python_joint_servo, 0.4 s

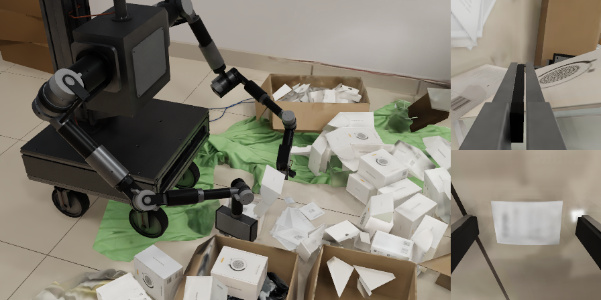R joints 136 -89 -148 -49 36 83 -36, 450 -135 17, -1 -6 -100, 97 -25 0, 62. L joints -112 -77 132 -66 -88 51 -6, 548 104 147, 9 -87 -49, 5 -49 87, 0. Camera 874 -1413 1387, -28 78 -56, 94 34 0
right.servo_j([2.379, -1.557, -2.580, -0.858, 0.636, 1.453, -0.621])
right.gripper.move(0.062)
left.servo_j([-1.961, -1.345, 2.302, -1.149, -1.540, 0.890, -0.103])
left.gripper.move(0.000)

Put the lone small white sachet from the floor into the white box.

right.servo_j([2.356, -1.572, -2.527, -0.837, 0.584, 1.448, -0.655])
left.servo_j([-1.949, -1.341, 2.304, -1.166, -1.532, 0.874, -0.106])
